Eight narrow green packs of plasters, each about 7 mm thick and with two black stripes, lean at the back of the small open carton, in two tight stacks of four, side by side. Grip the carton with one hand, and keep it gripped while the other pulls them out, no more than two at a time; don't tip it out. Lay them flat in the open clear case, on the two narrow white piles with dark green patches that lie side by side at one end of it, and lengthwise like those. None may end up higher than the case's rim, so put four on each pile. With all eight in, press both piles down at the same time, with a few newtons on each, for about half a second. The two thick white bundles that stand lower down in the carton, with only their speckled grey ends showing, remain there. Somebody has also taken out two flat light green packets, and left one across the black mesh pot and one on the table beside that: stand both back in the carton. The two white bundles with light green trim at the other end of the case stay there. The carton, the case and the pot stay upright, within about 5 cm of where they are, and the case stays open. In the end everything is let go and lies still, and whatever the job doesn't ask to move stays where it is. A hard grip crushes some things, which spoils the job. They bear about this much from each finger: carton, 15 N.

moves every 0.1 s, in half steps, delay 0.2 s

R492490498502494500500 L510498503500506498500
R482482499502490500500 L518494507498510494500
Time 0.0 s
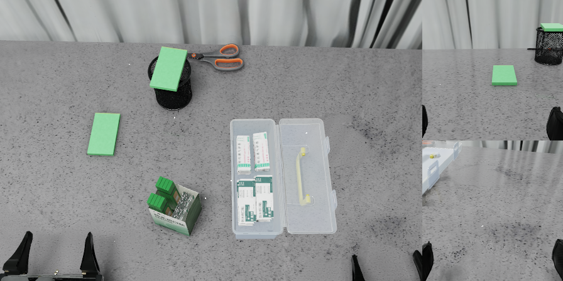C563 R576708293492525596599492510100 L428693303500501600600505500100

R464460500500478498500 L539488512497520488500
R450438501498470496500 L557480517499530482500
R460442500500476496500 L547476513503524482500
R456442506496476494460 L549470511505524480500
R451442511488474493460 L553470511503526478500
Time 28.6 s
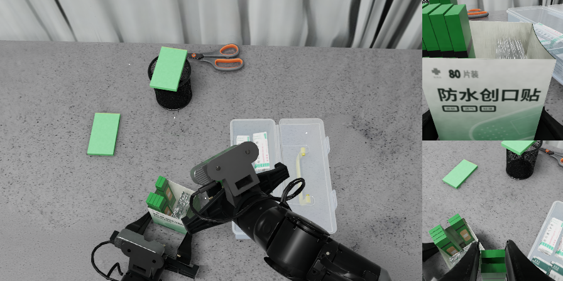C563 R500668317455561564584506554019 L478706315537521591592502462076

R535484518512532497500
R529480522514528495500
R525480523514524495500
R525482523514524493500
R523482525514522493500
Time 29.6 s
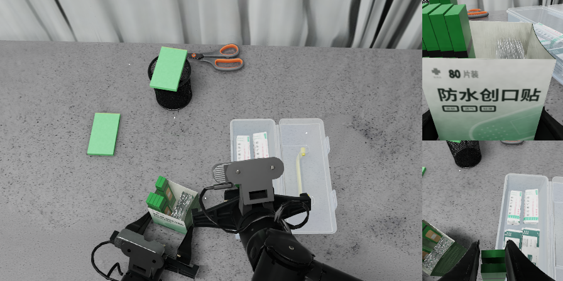C563 R511670313482566573598507518019 L478706315537521591592502462076

R510478528518506491500
R508476528518504491500
R508476528518504491500
R508478528518504491500
R509480526516504493500
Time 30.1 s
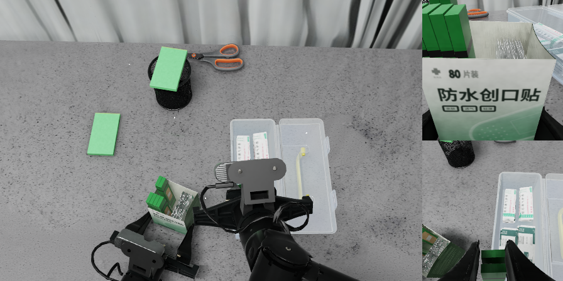C563 R511670313484566574599506516019 L478706315537521591592502462076

R507482520514502495500
R507484514510502495500
R504490508506502498500
R502496504
hold
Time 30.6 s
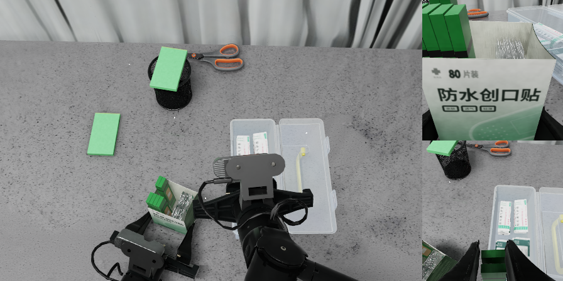C563 R512668316487561578599503515019 L478706315537521591592502462076

hold
hold
R513508509496504498508
R525514519492506498500
R542528534482512499500
R552538543474516497500
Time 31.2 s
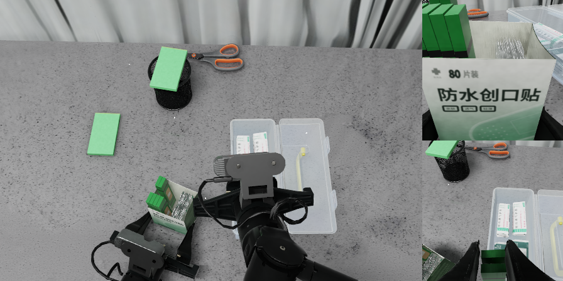C563 R513668317489561578599502513020 L478706315537521591592502462076

R542534538478512499500
R530548534472508500500
R524560535466504500500
R516572539460500502500
R508576538458498504500
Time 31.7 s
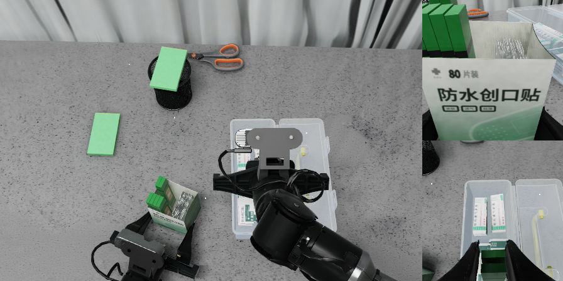C563 R522676325498574567600501502020 L478706315537521591592502462076

R500570540462496506500
R494560542468496508500
R492552544474498507500
R492546544480498509500
R492550542480498509500
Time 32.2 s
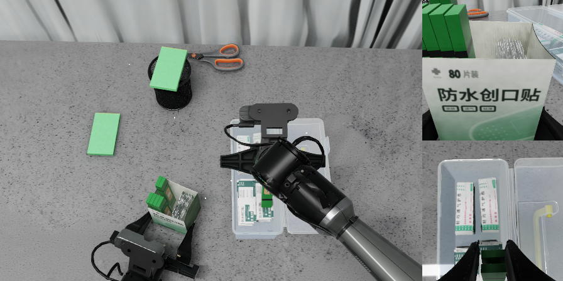C563 R524691335499588547600500502020 L478706315537521591592502462076

R492554538480498509500
R492552529482498509500
R491546519484498509500
R490534509487498511500
R490524505489500511500
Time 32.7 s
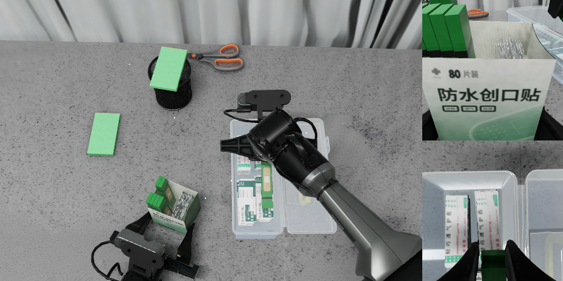C563 R525702344500593537600499502020 L478706315537521591592502462076

R488508499491500511500
R490496495495500512500
R491486480497500512500
R490480470497502512500
R492484454497502512500
